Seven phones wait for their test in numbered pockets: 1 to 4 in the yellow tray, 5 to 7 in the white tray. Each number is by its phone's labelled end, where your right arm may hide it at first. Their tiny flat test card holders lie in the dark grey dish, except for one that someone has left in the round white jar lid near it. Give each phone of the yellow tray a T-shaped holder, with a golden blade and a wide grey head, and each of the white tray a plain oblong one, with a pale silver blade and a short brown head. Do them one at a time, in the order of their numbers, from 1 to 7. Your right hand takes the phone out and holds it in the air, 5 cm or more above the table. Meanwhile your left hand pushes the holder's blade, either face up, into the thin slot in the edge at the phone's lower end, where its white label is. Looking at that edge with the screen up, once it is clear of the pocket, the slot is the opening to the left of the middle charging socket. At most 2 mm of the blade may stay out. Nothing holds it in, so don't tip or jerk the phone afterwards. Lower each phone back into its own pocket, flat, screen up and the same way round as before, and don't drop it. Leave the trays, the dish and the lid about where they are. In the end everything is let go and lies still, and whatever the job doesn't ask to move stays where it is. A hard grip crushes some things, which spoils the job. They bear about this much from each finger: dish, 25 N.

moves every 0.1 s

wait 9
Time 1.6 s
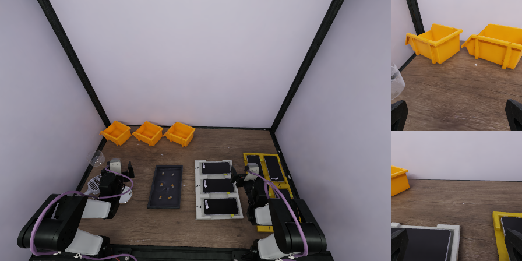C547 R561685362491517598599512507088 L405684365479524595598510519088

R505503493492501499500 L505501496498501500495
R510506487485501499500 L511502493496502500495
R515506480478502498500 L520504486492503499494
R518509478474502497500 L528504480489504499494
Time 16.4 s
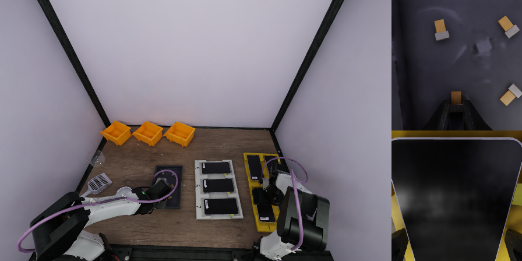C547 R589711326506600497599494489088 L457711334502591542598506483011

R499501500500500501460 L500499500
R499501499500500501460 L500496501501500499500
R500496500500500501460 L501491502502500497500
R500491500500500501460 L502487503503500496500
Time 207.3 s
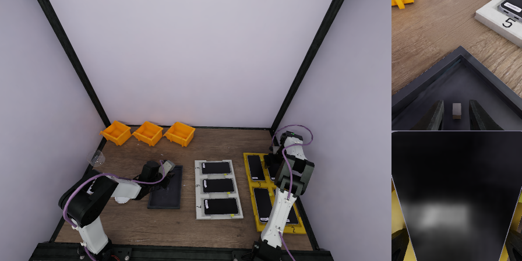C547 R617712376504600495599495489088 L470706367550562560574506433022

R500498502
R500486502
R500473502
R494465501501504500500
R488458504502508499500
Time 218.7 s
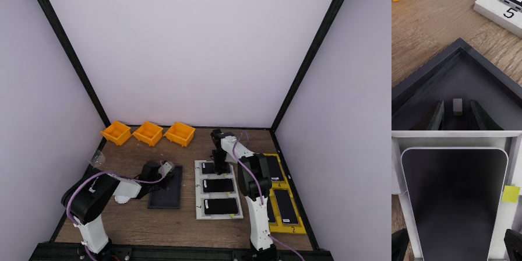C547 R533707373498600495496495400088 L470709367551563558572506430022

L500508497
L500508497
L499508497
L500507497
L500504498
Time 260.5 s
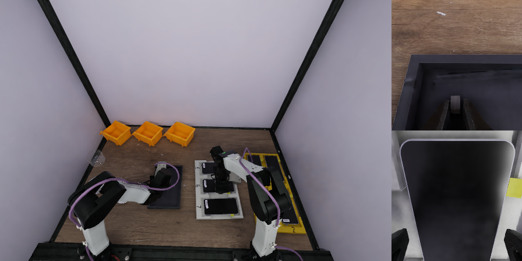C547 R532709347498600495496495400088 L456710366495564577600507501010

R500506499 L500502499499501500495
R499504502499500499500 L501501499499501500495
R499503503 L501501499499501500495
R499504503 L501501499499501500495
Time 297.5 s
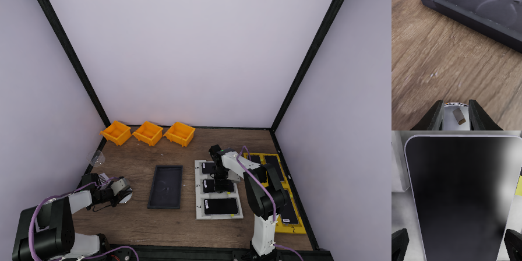C547 R532709348499600492496492400088 L420706342554568549557514419021

R502469466502500502500
R502474454504500503500
R502486445502500503500
R499494446502499503500
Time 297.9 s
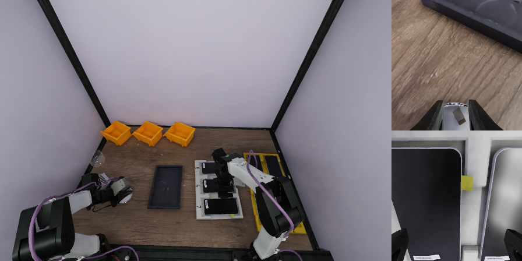C547 R534702337498600495496495400088 L420706342554568549557514419021

R497497454503499503500
R496498461503500504500
R496498470503501504500
R496503478503501504500
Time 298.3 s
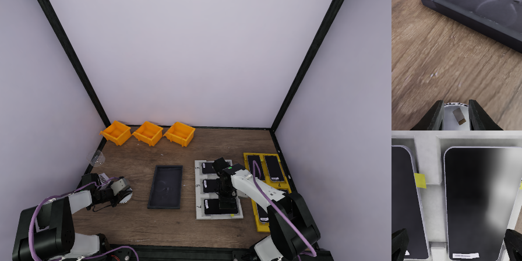C547 R534701327497600497496497400088 L420706342554568549557514419021

R496508482502501503500
R496511483
R496509485
R496507488501500503500
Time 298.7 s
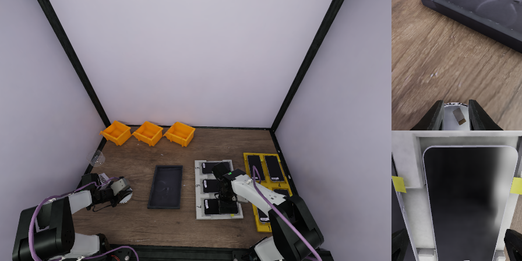C547 R534704323497600498495498400088 L420706342554568549557514419021

R496503490501499503500
R496504492
R496506492
R497508491
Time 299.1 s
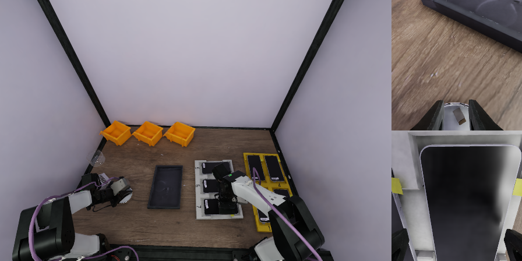C547 R534706323496600499495499400088 L420706342554568549557514419021

R497507491
R497504491
R496502492
R497502491
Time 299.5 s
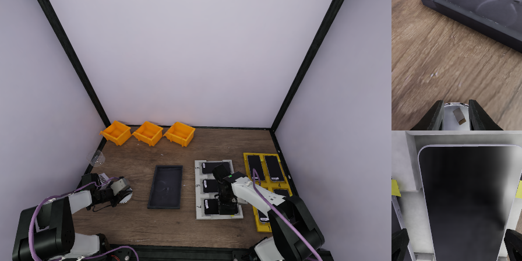C547 R534707323495600500495500400088 L420706342554568549557514419021

R497502490
R497502490
R497501491
R498499495
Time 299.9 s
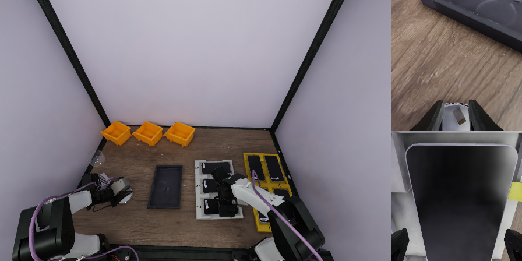C547 R534708321496600499496498400088 L420706342554568549557514419021

R498498498
hold
hold
hold
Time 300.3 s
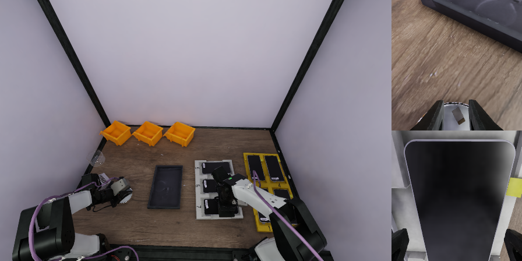C547 R534707321494600499496499400088 L420706342554568549557514419021

hold
L499500501499499500495
L497501501499499500495
L496503501499498499494
L495505501498498499494
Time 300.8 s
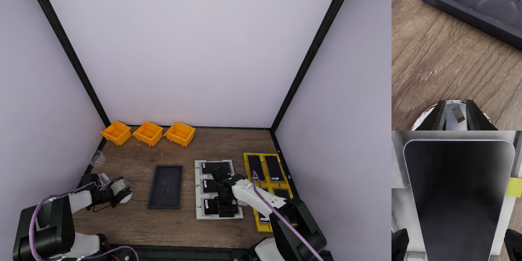C547 R534707321494600499496499400088 L420707342554568549558512419015

L496504501498498499494
L498504500498499499495
L499503500498499499495
L499503500498499499495
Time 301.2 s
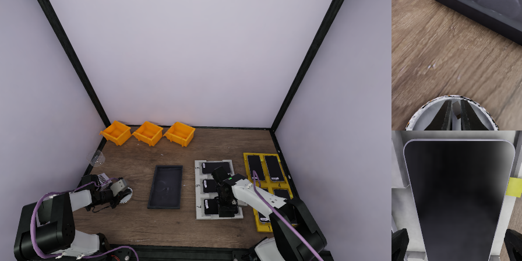C547 R534707321494600499496499400088 L419709341554569548559509420005

L499503500498500499495
L499502500
L499502501499500499500
L499501501499500499500
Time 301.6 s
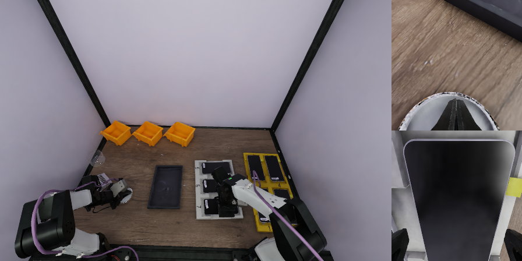C547 R534707321494600499496499400088 L419710341555570546559507420000

hold
L499500502
L499500501499500500500
L499501501
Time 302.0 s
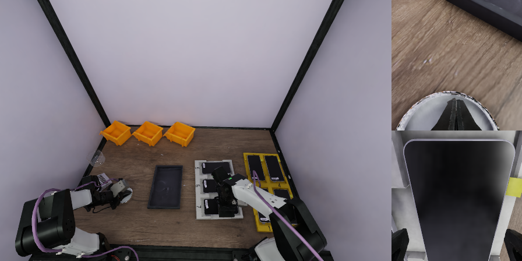C547 R534707321494600499496499400088 L419711341555570546559506420000

hold
L499502500498500500500
L499502500
L499503500
L499503500
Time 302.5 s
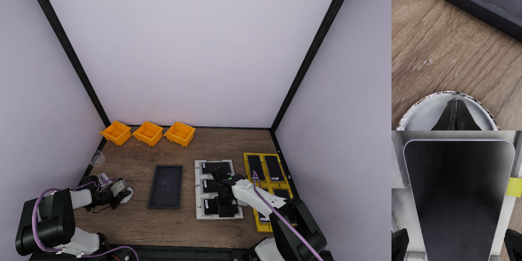C547 R533707321494600499496499400088 L419711341556569546559506420000

L499503500
L499503500
L498503500
L498503499
L498503499
L498503499497499501500
L498503499497499501500
L497503499497499501500
L496503500497498501500
L494502500497497501500
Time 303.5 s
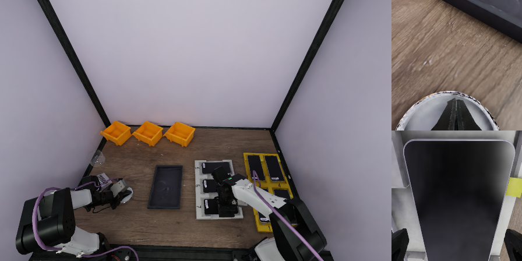C547 R534707321494600499496499400088 L419711341556568546559505420000

L493502500497497501500
L491502500497496502500
L489503500497496502500
L489503500497495502500
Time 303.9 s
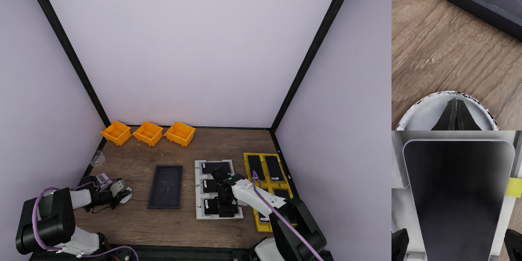C547 R534707321494600499496499400088 L418711341556568547560505420000

L488502500497495502500
L489502500497495502500
L489502500497495502500
L490502500497496502500
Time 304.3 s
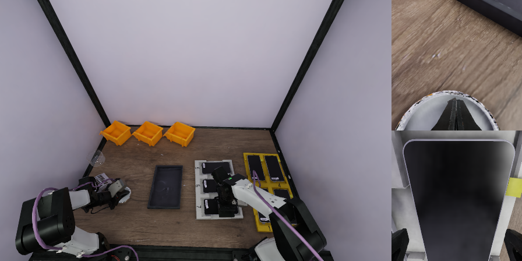C547 R534707321494600499496499400088 L416711341555568549563505422000

L490502500498496502500
L491502500498497502500
L493502500497497502500
L495502500497498502500
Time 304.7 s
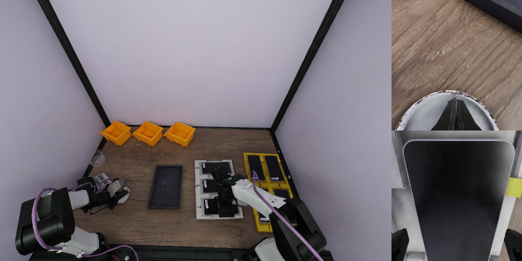C547 R534707321494600499496499400088 L415711341554568550564505423000

L495502500497498502500
L495502500497498502500
L496502500498498502500
L496502500498499502500
L497502500
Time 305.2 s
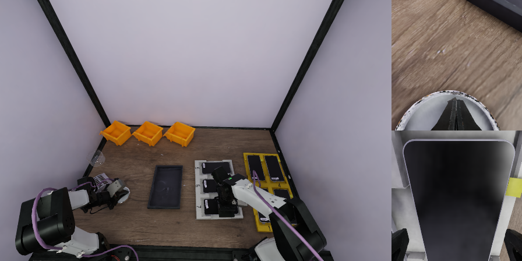C547 R534707321494600499496499400088 L415711341554568549564504424000

L497502500
L498502500
L499501499
L499501499
L500501499
L501501499
L503501499500501501500
L505501499500502501500
L508501499500503501500
L510501499500504501500
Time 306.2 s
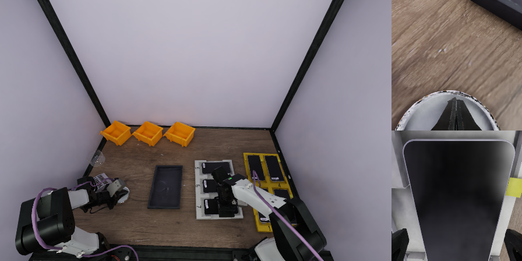C547 R534707321494600499496499400088 L414711341553569549564504424000

L511501499500504501500
L513501498500505500500
L513501498500505499500
L514501497499505499500
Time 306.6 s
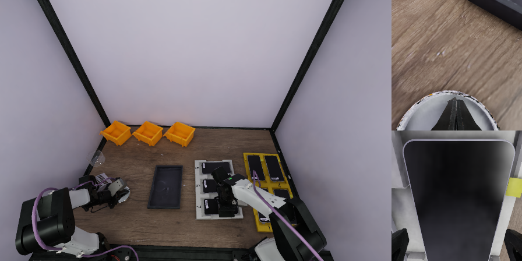C547 R534707321494600499496499400088 L415711342553570548563506422000

L513501496499504498500
L513501496499504498500
L511499496500504498500
L511496497501504499500
L511492499503504499500
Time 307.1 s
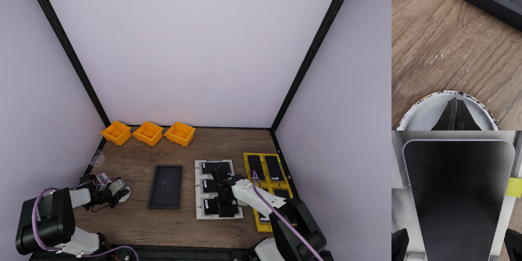C547 R534707321494600499496499400088 L416711342552571547561507421000

L511488500505504500500
L510488500505502499519
L509488501505500498519
L509489501505498496516
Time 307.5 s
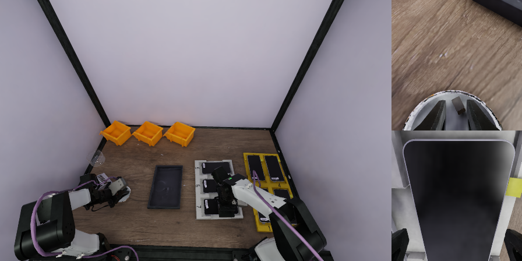C547 R534707321494600499496499400088 L415710343548573548562510422018

L510490500505498495500
L510490501506498495500
L510489503507499495500
L511489504507501495500
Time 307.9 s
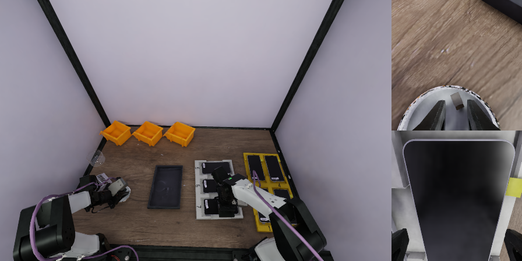C547 R534707321494600499496499400088 L415710342545574550566509426019

L511489504507503495500
L512489503507504495500
L512489503507504496500
L512490502506504495500
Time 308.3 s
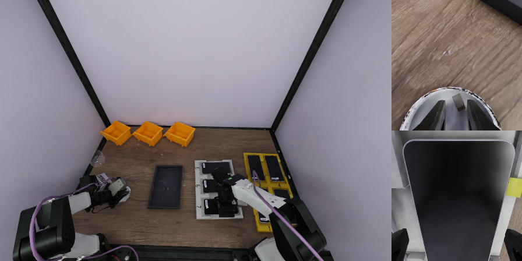C547 R534707321494600499496499400088 L415710342545573551567511426019

L511491502505504495500
L508493502504503495500
L506496500502502496500
L504498499
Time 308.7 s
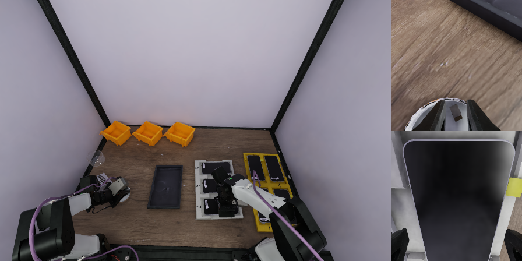C547 R534707321494600499496499400088 L417707343549569553565512425019

L502500499
hold
hold
hold
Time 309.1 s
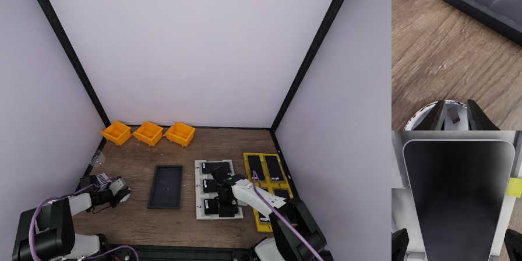C547 R534707321494600499496499400088 L418707343550568553565511425019

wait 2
L496501501
L492500503
L491500504
L491498506500500502500
L491498506500500502500
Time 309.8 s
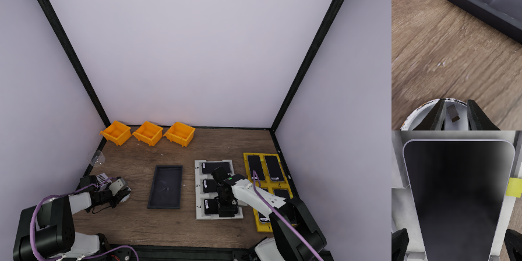C547 R534707321494600499496499400088 L417708343551568552565509425019

L492500504
L492502504499500501500
L492503504498500501500
L493502504
